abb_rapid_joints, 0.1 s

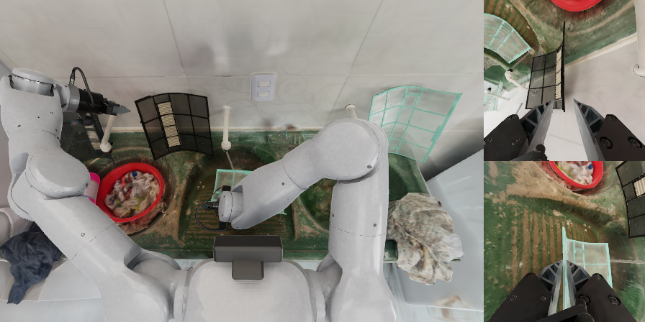R joints -142 89 142 -127 121 22 -27, 269 103 85, 31 31 -90, 95 -8 30, 4. L joints 145 47 -102 -32 77 -23 82, 556 424 293, 43 -53 -73, 59 78 -22, 31. Camera 4 2 889, 49 3 -87, 1 -100 -2
T_ROB_R: MoveAbsJ [-141.7,89.2,141.8,-126.5,121.4,21.7,-27.2], vmax, fine, tool0;
T_ROB_R: g_MoveTo 4.3;
T_ROB_L: MoveAbsJ [145.2,46.7,-101.8,-32.1,77.4,-23.2,82.2], vmax, fine, tool0;
T_ROB_L: g_MoveTo 30.7;

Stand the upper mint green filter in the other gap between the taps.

T_ROB_R: MoveAbsJ [-141.0,89.4,142.9,-126.2,122.8,23.2,-27.1], vmax, fine, tool0;
T_ROB_R: g_MoveTo 0.4;
T_ROB_L: MoveAbsJ [145.3,46.6,-101.7,-32.0,77.4,-23.2,82.3], vmax, fine, tool0;
T_ROB_L: g_MoveTo 31.7;
